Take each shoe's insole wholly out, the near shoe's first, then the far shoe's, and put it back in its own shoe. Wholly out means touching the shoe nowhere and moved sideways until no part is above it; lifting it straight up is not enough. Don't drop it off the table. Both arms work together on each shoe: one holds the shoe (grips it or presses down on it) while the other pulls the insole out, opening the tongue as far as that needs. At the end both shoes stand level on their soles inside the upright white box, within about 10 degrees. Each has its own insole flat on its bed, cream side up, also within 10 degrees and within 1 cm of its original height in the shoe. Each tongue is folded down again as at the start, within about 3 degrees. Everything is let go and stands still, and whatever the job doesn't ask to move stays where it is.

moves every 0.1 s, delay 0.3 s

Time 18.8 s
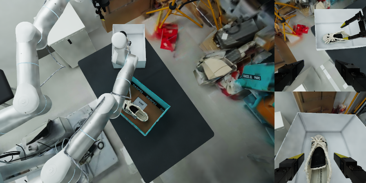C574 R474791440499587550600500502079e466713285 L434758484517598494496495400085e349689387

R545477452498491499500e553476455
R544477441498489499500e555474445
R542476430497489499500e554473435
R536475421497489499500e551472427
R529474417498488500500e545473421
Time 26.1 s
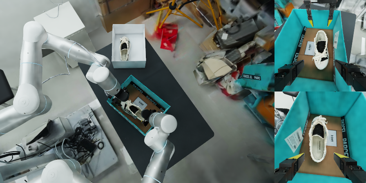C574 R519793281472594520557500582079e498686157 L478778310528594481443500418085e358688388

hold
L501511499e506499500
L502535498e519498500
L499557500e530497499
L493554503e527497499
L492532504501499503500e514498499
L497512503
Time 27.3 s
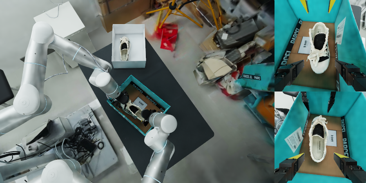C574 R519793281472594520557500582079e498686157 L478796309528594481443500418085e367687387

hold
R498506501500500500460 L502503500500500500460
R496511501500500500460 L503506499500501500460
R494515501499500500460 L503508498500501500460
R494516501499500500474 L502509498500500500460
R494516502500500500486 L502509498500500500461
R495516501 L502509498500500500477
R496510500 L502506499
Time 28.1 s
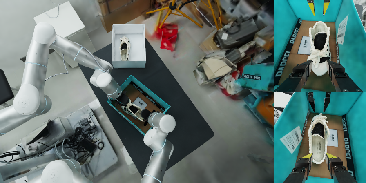C574 R518797282472594519557500582022e499688158 L479798309528594481443501418023e369688387

R496510501 L501505499
R497512503 L502505498
R495514502 L502505498
R495513502 L502505498
R496512502 L502505499
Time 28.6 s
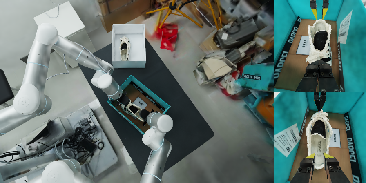C574 R516803283472594520557500582018e500691160 L480802309528594481443501418000e372690387

R496511502 L501504498
R497510502 L501504498
R497509502 L501503498
R497508502 L501503499
R497507501 L501503499
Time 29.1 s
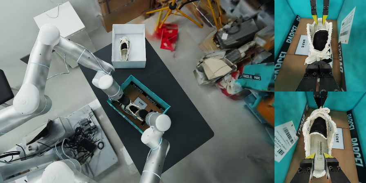C574 R514808284472594520557500582018e502694161 L480804308528594481443501418000e374691387

R498504500500500500540 L501504499
R499502500500500500540 L500505499
R500501501500500500540 L500505499
R500502501500500500523 L500504499
R499503501500500500511 L500502499
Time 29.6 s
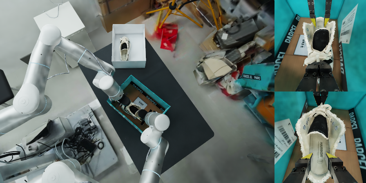C574 R513811284472594519557500582051e502695162 L481806308528594481443501418000e375692387

R499505500 L500502499
R499505499
R499505499 L500502499
R499504499 L500502499
R499504499 L500502499
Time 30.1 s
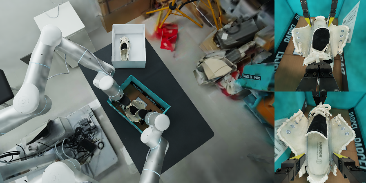C574 R514812285472594520557500582074e502696162 L481807308528594481443501418000e375693387

R499505499 L500502499
R499505499 L500503499
R499505499 L500503499
R499505498 L500503499
R498505498 L500503499
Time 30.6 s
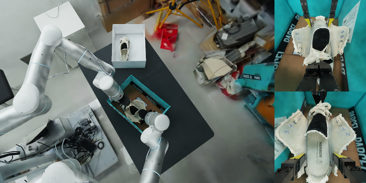C574 R514813285472594520558499582074e503697163 L481807308528594481443501418000e375693387

R498505498 L500504499
R498506498 L500504499
R498506498 L500504499
R498505497499500501460 L500505499
R498504497499500501460 L500505499
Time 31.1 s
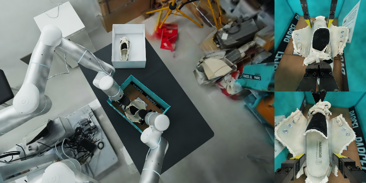C574 R514814285472594520558499582074e503698163 L481807308529594481443501418000e375693387

R498503498499500500460 L500504499
R499502499500500500460 L500503499
R499502499500499500460 L500504499
R499502499500499500460 L500503499
R499502498 L500503499
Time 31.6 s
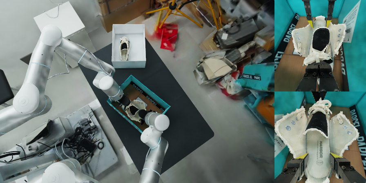C574 R514815285472594520558500582056e503698163 L481807308529594481443501418000e375693387

R499502498 L500503499
R499502498 L500503499
R499502498 L500503499
R499502498 L500503499
R499502498 L500503499
R499502498 L500503499
R499502498 L500503499
R499502499 L500503499
R499502498 L500503499
R499502498 L500503499
R499502498 L500503499
R499502498 L500503499
R499496498497500497490 L500503499
R499490498496500495490 L500503499
R498485500495499493490 L500503499
R498484501495499493490 L500503499
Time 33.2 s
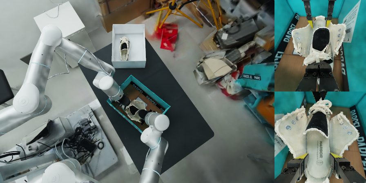C574 R514814284473595519558500581056e503696164 L481807308529594481443501418000e375693387

R497485503497498494490 L500504499
R498485503497499494490 L499503500
R498484501495499493490 L499503500
R498483502495498492490 L498503500
R497483503496498493490 L498503500
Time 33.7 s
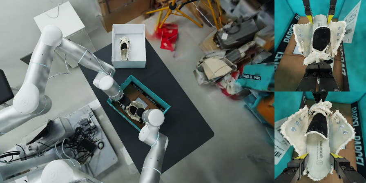C574 R514808283484598511558500581056e503685168 L481807308529594481443501418000e375693387

R497487503497499495490 L498503500
R499487502497499495490 L498503500
R500485501496499493490 L498503500
R500483501495499492490 L498503500
R499482502495499493490 L498503500
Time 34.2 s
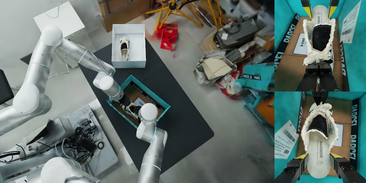C574 R514802283495600503558500581056e502675173 L481807308529594481443501418000e375693387

R499486503497499495490 L498503500
R500486503497499494490 L498503500
R502485500496499493490 L498503500
R502483501496498493490 L498503500
R502482501496499493490 L498503500
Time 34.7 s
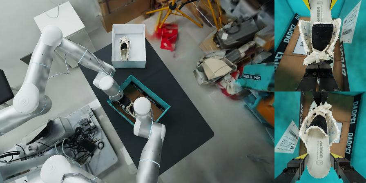C574 R515795283507600494559501581056e500666179 L481807308529594481443501418000e375693387

R501485501496500494490 L498503500
R502485501497499494490 L498503500
R504485499497499494490 L498503500
R505484498496500494490 L498503500
R505483499496500494490 L498503500
